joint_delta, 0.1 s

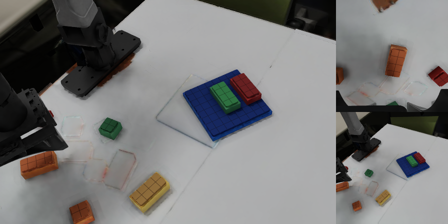R joints -68 93 65 -64 0 43, 116 -210 77, -1 4 -100, -93 36 2, 53. Camera 557 -349 605, -45 42 -79, 78 61 -12

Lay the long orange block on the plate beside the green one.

R453525539497501504499
